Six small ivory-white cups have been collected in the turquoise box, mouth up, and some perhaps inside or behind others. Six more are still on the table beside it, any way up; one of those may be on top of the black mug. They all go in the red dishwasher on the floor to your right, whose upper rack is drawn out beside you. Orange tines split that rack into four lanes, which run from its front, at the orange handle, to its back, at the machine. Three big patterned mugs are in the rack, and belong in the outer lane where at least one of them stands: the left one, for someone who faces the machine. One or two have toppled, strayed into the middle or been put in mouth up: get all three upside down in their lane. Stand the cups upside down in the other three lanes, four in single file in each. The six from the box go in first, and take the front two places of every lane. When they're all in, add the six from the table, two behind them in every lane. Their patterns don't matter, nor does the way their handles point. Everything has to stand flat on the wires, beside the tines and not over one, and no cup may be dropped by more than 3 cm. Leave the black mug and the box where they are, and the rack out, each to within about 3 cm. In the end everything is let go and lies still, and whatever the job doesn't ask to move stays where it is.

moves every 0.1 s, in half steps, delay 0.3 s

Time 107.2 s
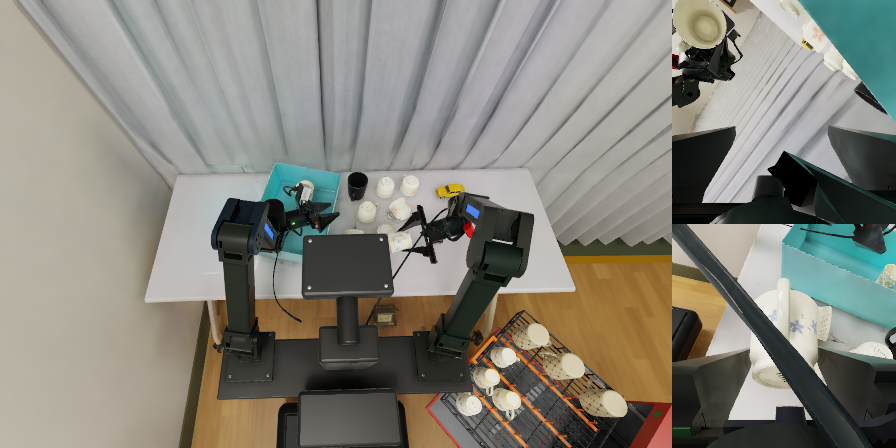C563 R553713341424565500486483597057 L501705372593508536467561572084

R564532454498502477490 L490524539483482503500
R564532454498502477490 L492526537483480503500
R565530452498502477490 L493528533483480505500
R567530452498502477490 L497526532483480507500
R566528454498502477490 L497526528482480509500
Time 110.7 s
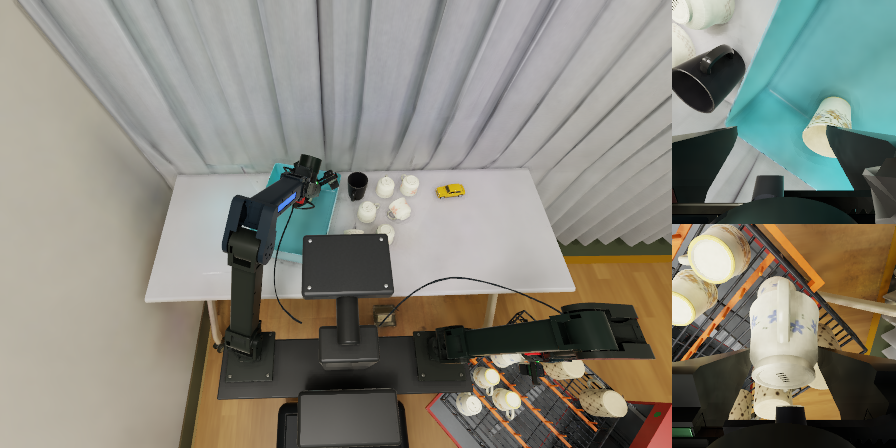C563 R647758267529596502511494599057 L487720394516588545412533467081

R556528440486508471490 L470518471485484520500
R552538444486508473490 L469518469485484520500
R534548463489506482490 L469516469487484520500
R520548477489504490490 L473512469489486518500
R512544486493504495490 L478510474491488517500
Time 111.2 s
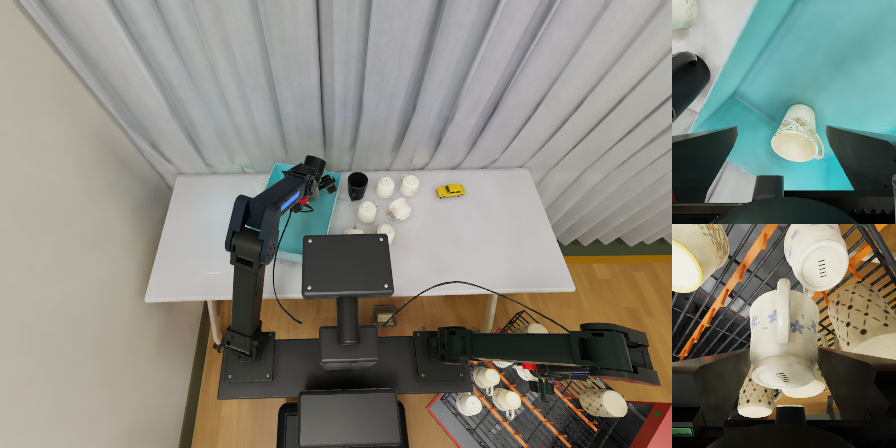C563 R658767256545589496516497599057 L481722388499593537412517455081

R510536485493504495490 L479508478492490515500
R510522485493504495490 L483508483492492511500
R508516485493504495490 L484506485494492509500
R508516487493504495490 L486504486494492509500
R504516487492504497490 L486504486494494509500
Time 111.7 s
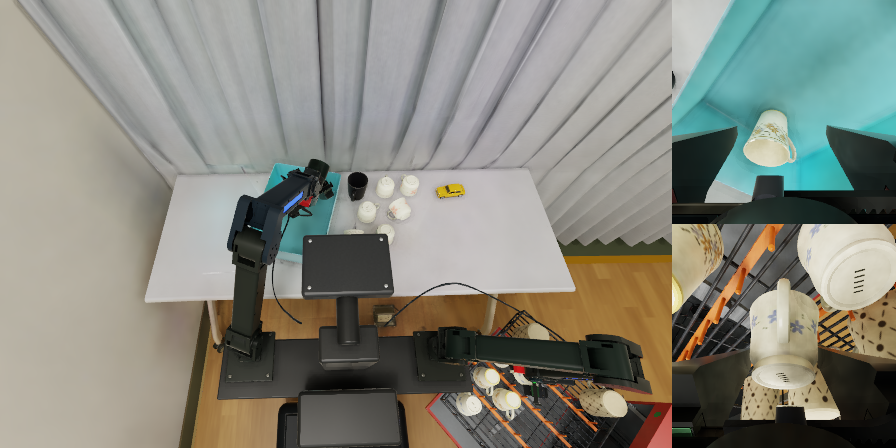C563 R659776256547588495516497599057 L478724385489594532414508449081

R504514487492504497490 L488504486496496510500
R506512487492504497490 L488504486496496510500
R506512487492504497490 L488504486497494508500
R504512487492504497490 L486502486495494507500
R504506488492504497490 L488502488495496507500
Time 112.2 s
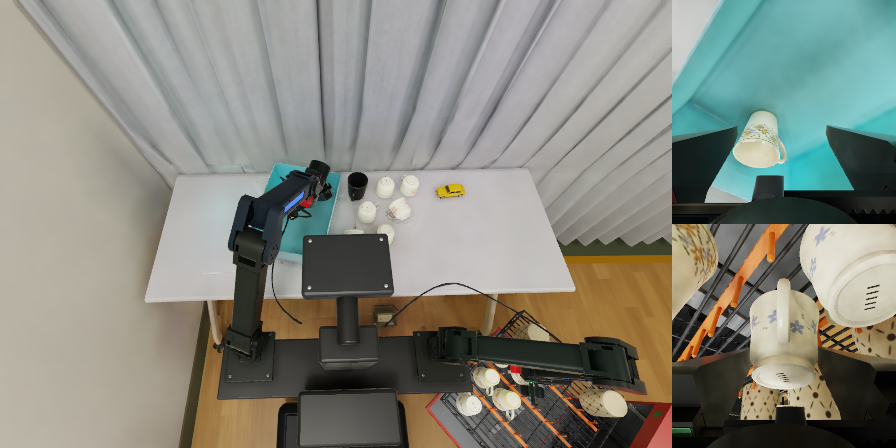C563 R659780256547588495516497599057 L477724383485594531416504446081

R504502488492504497490 L491500491497498506500
R506498487493504495490 L493500495
R504498488494504497490 L493502495
R504498488494504497490 L493500495
R502498488494504497490 L493500495
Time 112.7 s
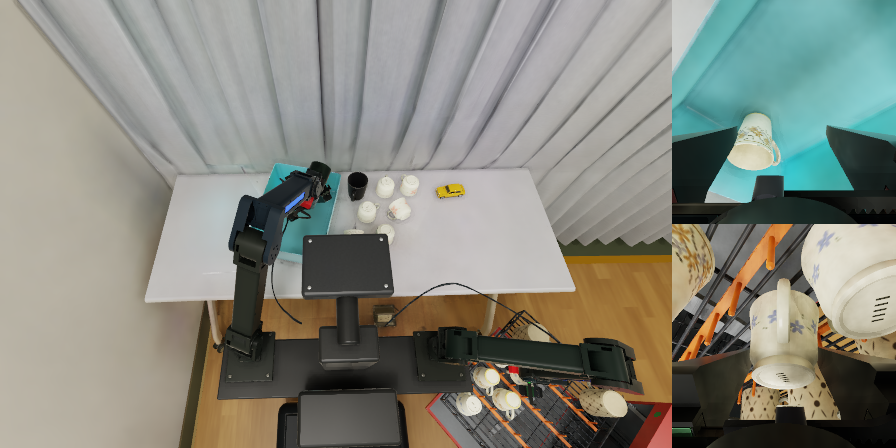C563 R660782256547588495516497599057 L476724382483594529417502445081

R502498490494504497490 L495500495
R499500494 L497500495
hold
hold
hold
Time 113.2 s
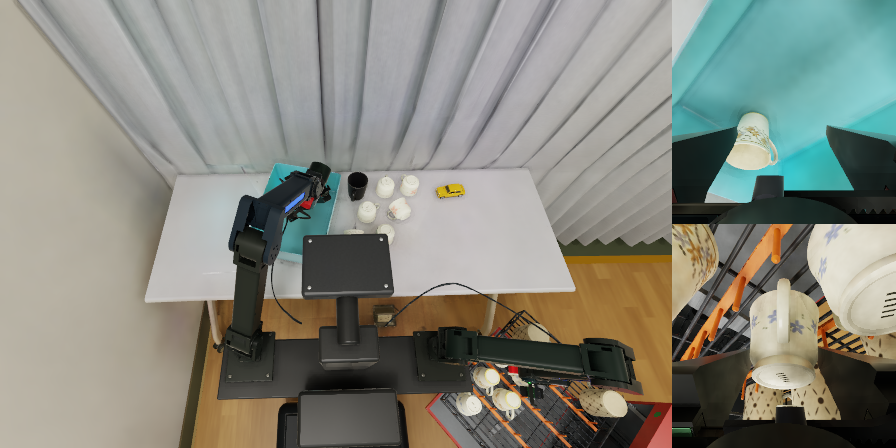C563 R660782254549587492517500599057 L475724381482594529417501444081

hold
R500500500500500500522 L493496529498498498500
R500500500500500500522 L485492556
R500500500500500500518 L487498542497500495500
R498480500 L492502537494502497500
R498458500 L502498549494504497500
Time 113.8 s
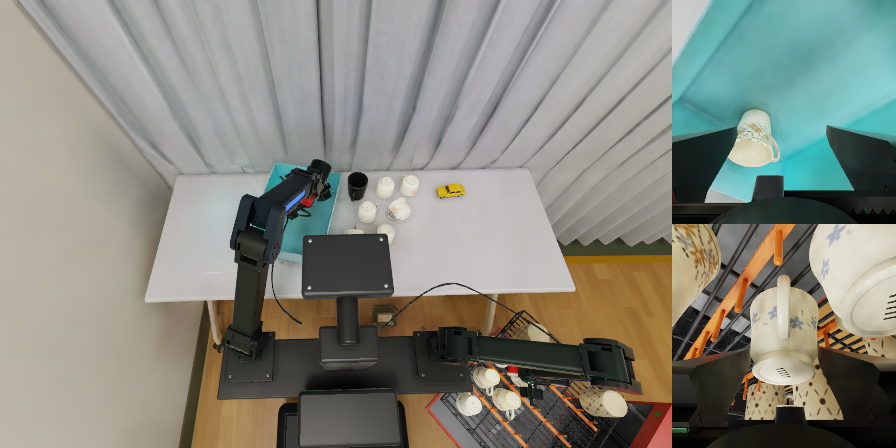C563 R660782254549587491517500598076 L474723388482594529418502443081

R502442500 L504502563497504495500
R500440500 L500510565496502497500
R491446509501500506500 L504516549498502502500
R483450517503500509500 L513516532497502506500
R468458533504500515500 L511536520
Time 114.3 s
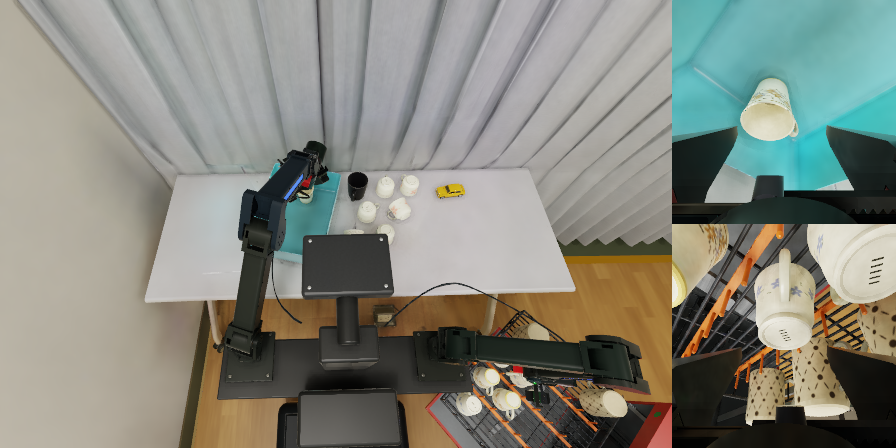C563 R661772254550586491517500598078 L474722402483594529418503443081

R456464546505500521500 L502560511
R450468549504502523500 L494570511
R446472548502502523500 L494556513
R444476548502504525500 L494540511
R440478547502502525500 L497522508
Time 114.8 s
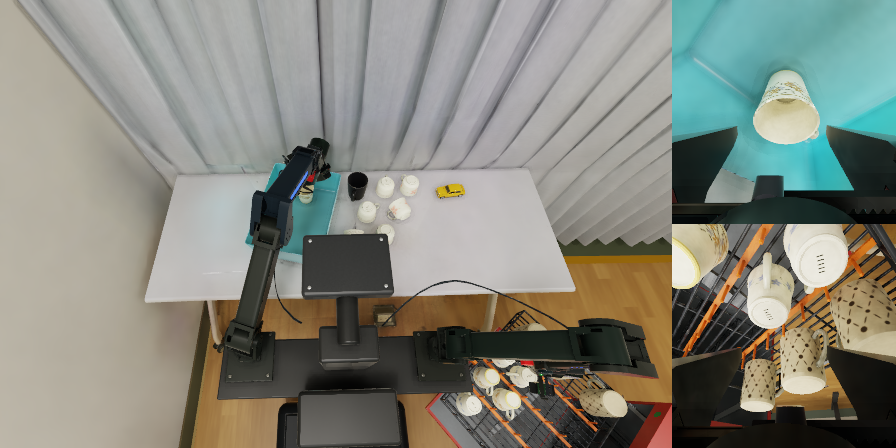C563 R654761262541591494517499599078 L475731406481594527417500444081

R438476545500502524500 L497512504
R436476542500502524500 L500508502502502500460
R438476543498504524500 L500508502502502500460
R437474540498504524500 L499502504502502500460
R437472540498502524500 L499500504500502500460
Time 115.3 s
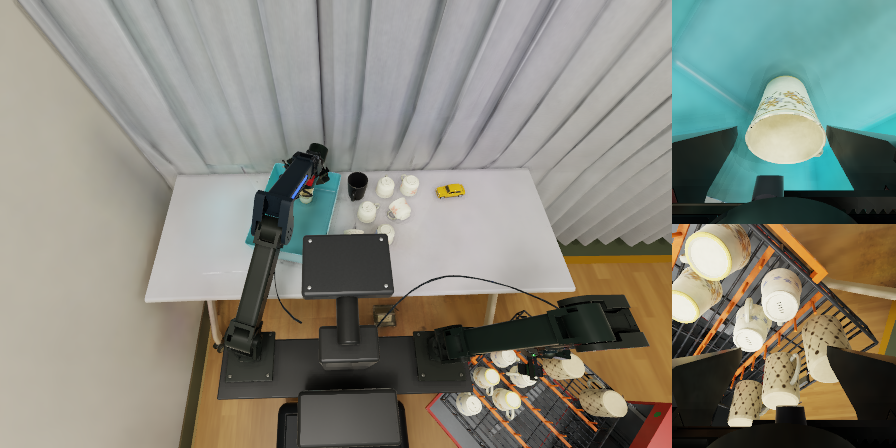C563 R640754275523597495517501599078 L474736407481594528418500443065

R444474533501502520500 L501470504500502498460
R452478531501502518500 L502442502501502496460
R459480530501502516500 L500424500
R453474539501502518500 L508426503499506484490
R450466545503502521500 L514440502495510471490
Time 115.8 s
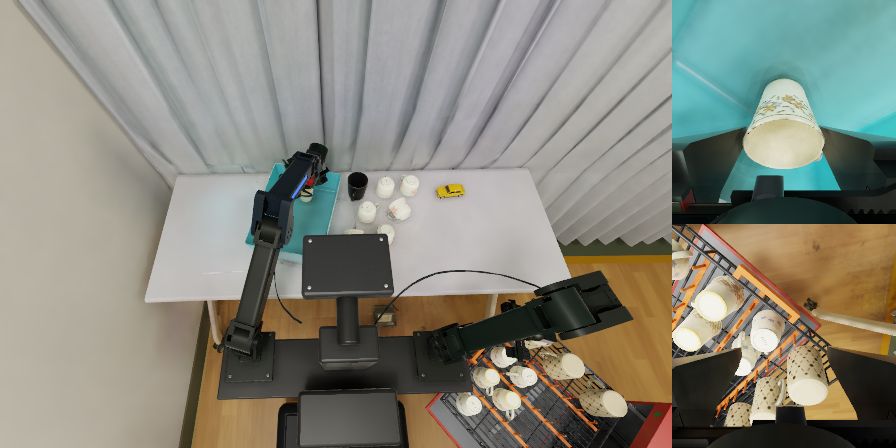C563 R630748283510599494517504598078 L474732408481594528417500444064

R446464548504504523500 L522456502494514463490
R444464546502504523500 L522462502494514461490
R444462546502504523500 L530464503498516461490
R446460546502504523500 L536462504500518462490
R444460546502504523500 L544462501502520462490
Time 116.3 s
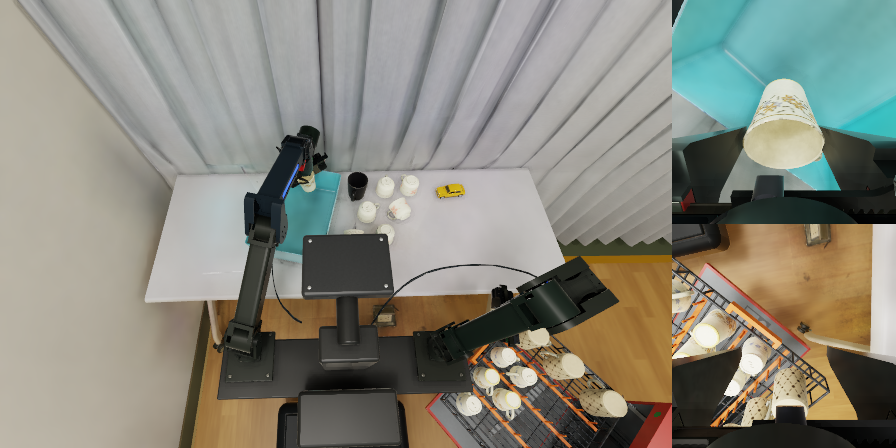C563 R619742294497600497517504599078 L476718409503596527416517449064

R442460545500504524500 L545460499502520460490
R442458543500504524505 L554460495502520460490
R443458541500502524505 L562454494504520460490
R441458541500502524500 L573456490506518462490
R439458541498502524500 L578464484504516464490
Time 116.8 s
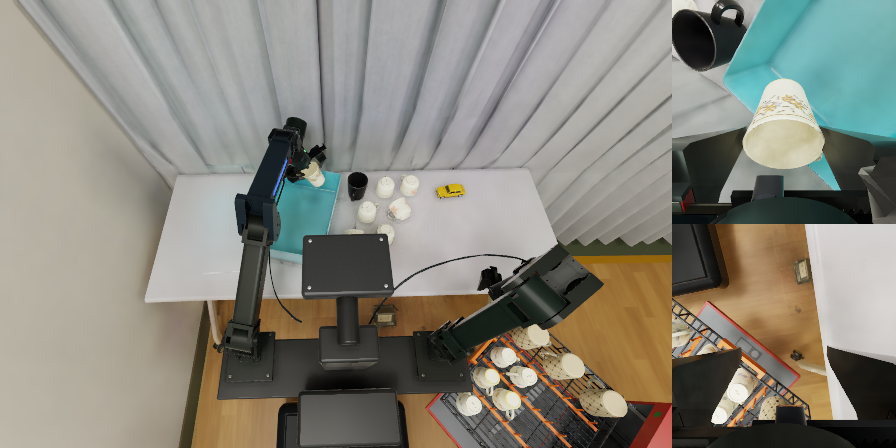C563 R607733307480598500517504598081 L486711409536590524419543460064

R439458539498504522500 L578468482503514466490
R439458539496504522500 L578474482503510470490
R439458539496502524500 L578478482504504472490
R439460539496502524500 L578480482504504472490
R437460536496502524500 L573484486507498471490
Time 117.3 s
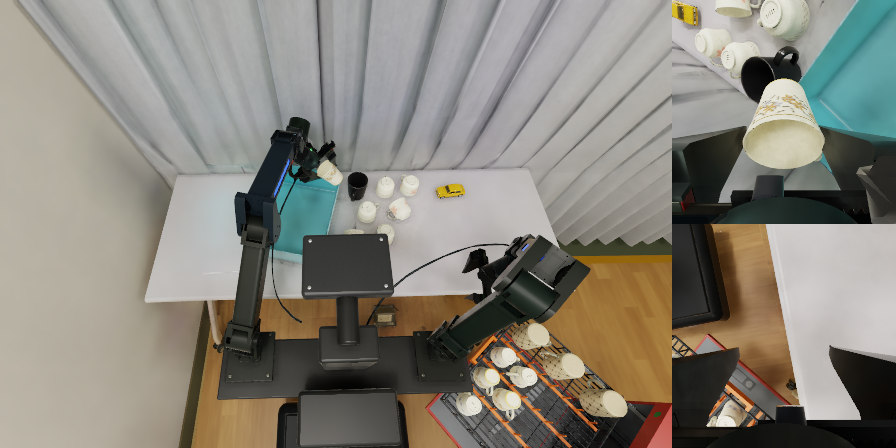C563 R595725317466594500517506598082 L499706406555581521426559467064

R437460536496502524500 L565488486507492469490
R439460537496502524500 L558488489509488471490
R441458539496502524500 L549484488509486469490
R443456539496502524500 L539480484509486467490
R443456539496504524500 L533478485509486467490
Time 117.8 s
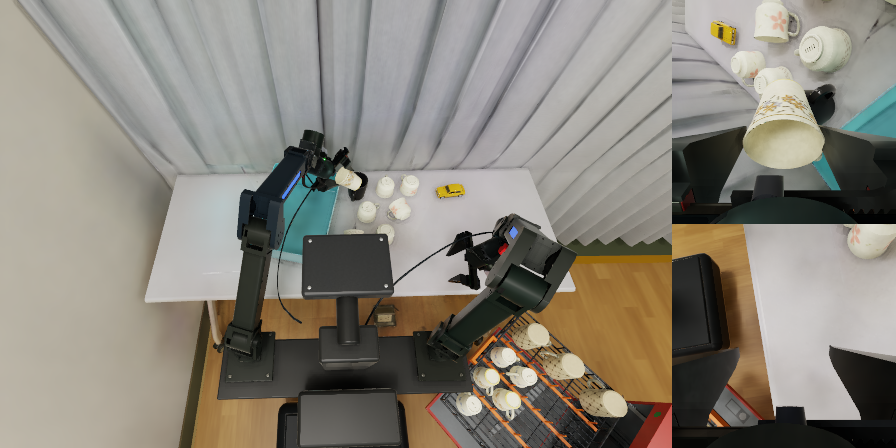C563 R582718328452588500515508599082 L514708400566570526438571465064

R443456537494504523500 L526474478507486467490
R443454539494502523500 L524470467506488464490
R452460533495502521500 L519468471505490466490
R454460531496504522500 L516462462502496464490
R452456535496504522500 L512460449498498461490
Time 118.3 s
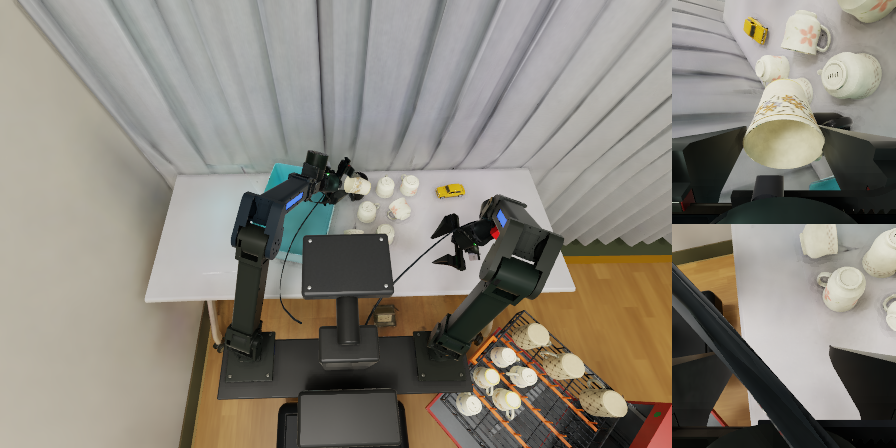C563 R570709340439579501514509599082 L519709393574556538460582459064

R445452540496502524500 L516458440490508462490
R445452540496502524500 L520458440486516463490
R445452538496504524500 L519462442483522467490
R446452536496504524500 L517468444480524470490
R462468520495502517500 L512474465489518480490
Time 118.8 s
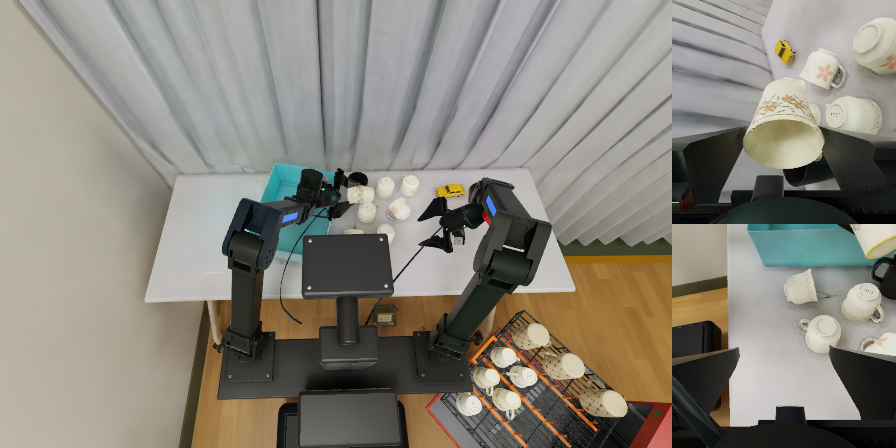C563 R558700351427568503513510599082 L521704380586537534483585450064

R465472515493502515500 L510478463491514482490
R465474517493502515500 L509482459491514480490
R460470520495502515500 L509484455489516480490
R474478510494502511500 L509482469494512485490
R479486507495502507500 L506488473498508488490
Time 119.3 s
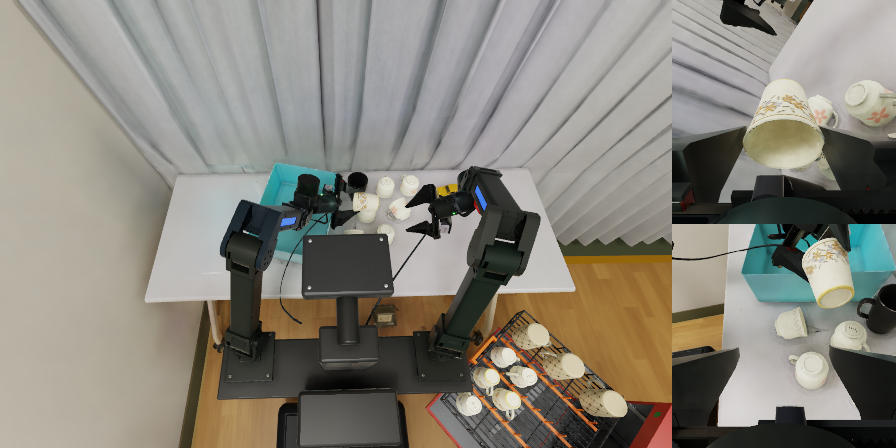C563 R550695357420560503513511599082 L523702373593529523489580441064

R477490506497502508500 L503490470500506490490
R475490506497500508500 L503490470500508490490
R479492505497502508500 L504486474500508490490
R481492503495502507500 L504484476502508490490
R481492503497502508500 L504486476502506490490
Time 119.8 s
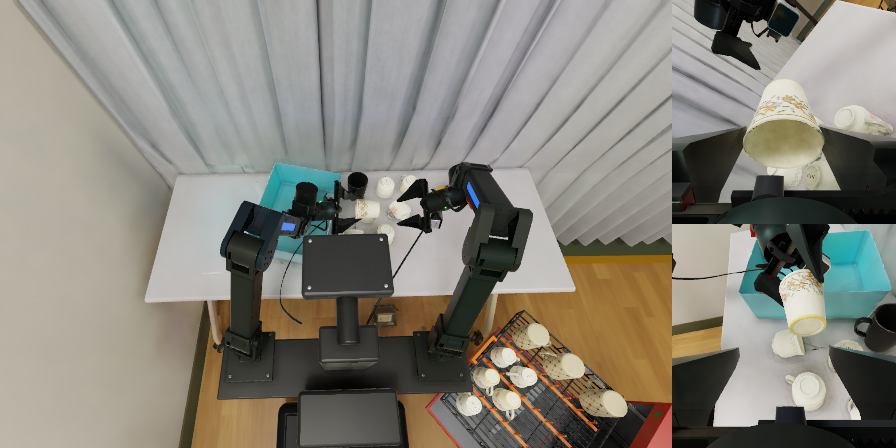C563 R545693360418557503512512599082 L523702367595524519493578437064

R480492501497500508500 L504486476502506490490
R484492501495500505500 L504486478501506492490
R488494498495500505500 L505486485503508494490
R494492497 L504488488503508494490
R496492497 L504488490503506494490
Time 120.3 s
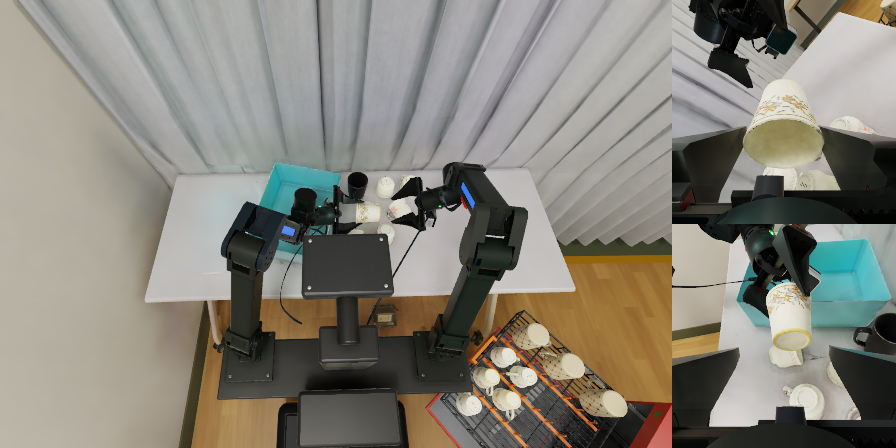C563 R541693361416555503512512598082 L523702364596520518497577436064

R496492497 L504488490503506496490
R496492497 L502490490503506496490
R498494498 L502492490503506496490
R498496498 L501492492504504499490
L501494496
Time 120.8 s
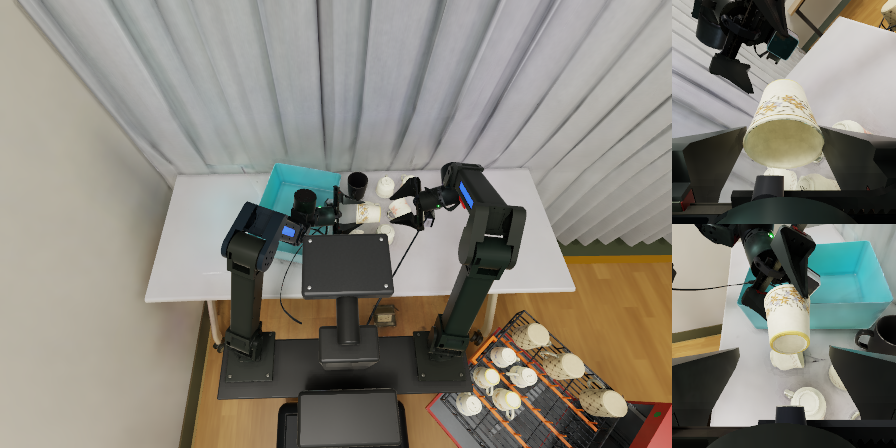C563 R540693361416554503512513598082 L524701363597518517497577436064

L500496498
hold
hold
hold
R477514502
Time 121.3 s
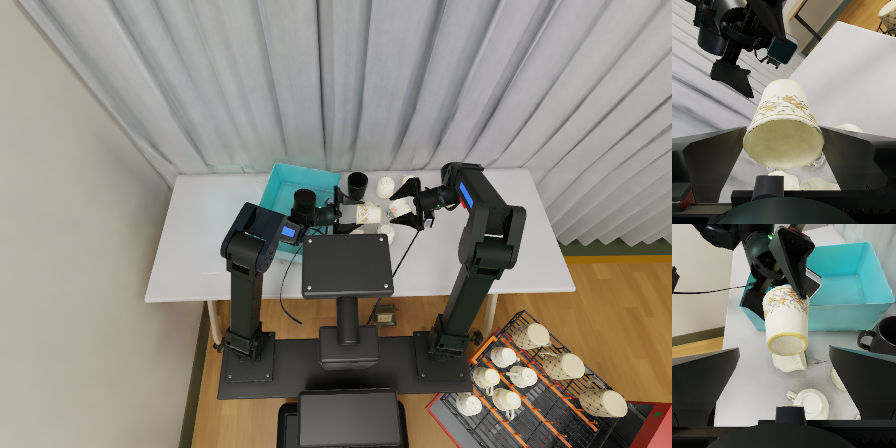C563 R540692361415553503512515598082 L524700362597517516496578437064

R453530502
R441538505
R442536507
R458526507
R468518507
R485508506
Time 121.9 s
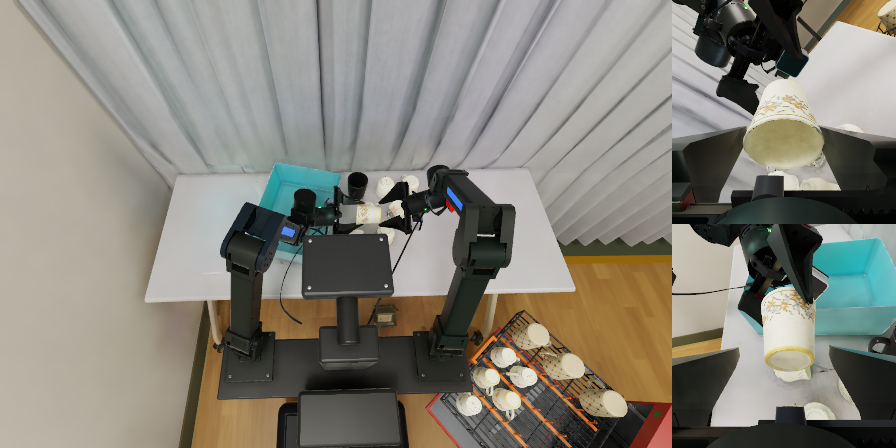C563 R530699361415553501511515598082 L524700362597518516496578437064

R495502503
R500500502502502500460
R502500502502502500460
R500500502502500500460
R500498500500500500460
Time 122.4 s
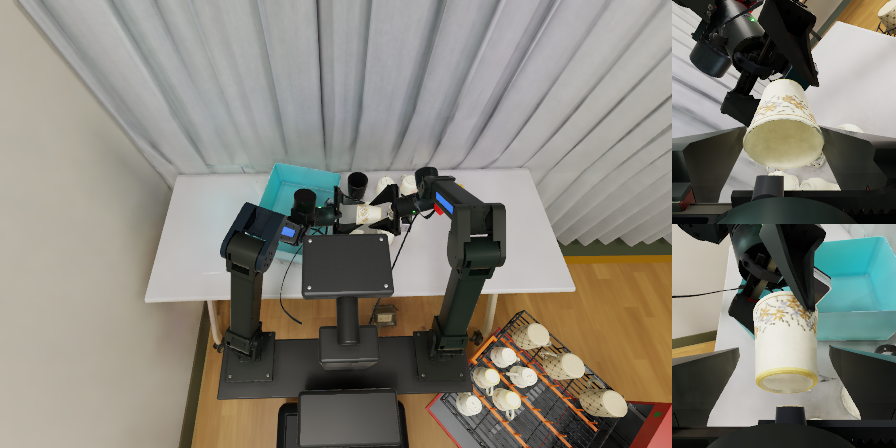C563 R526701362415553502512515598069 L524700362597518516496578437064

R500498500500500500460
R500498500500500500460
L500502502500500500522
L500502502500500500522
L472496497500500500518
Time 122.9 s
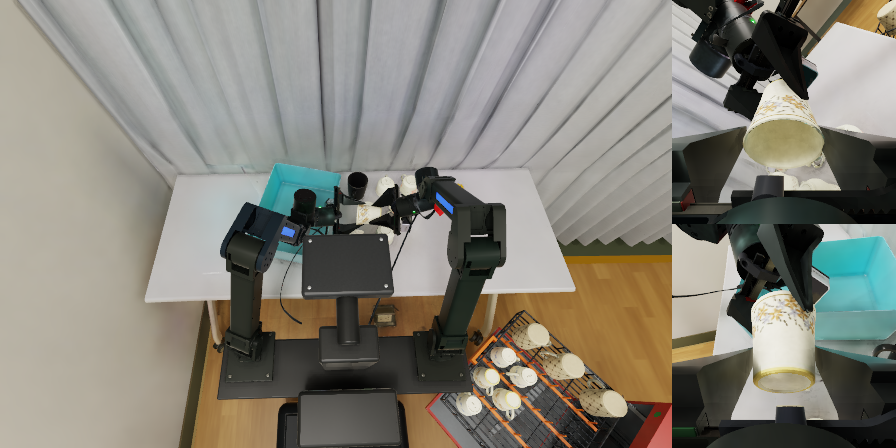C563 R526702362415553503513515598054 L524700362597517515496578437065

L443494491
R526502488507498497490 L438494492
R553506474511496494490 L451498492498498500500
R568512467514496490490 L461500490
R565520462516492486490 L464500498498498502500
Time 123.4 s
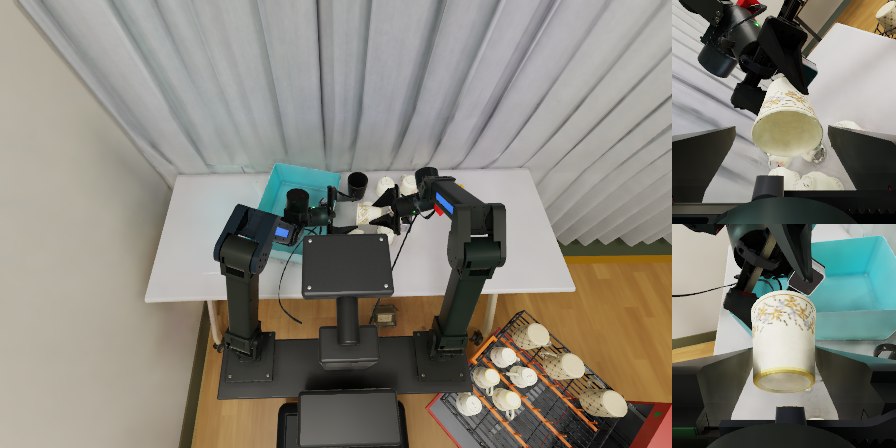C563 R529701360416554503512513598054 L515698362597517517497578438084

R561522459518488487490 L465500504498494502500
R560524457519488485490 L467504503496494501500
R560526453521488485490 L468506507498492500500
R558526453521486485490 L468504511498490500500
R556528452521484485490 L468502513498488500500
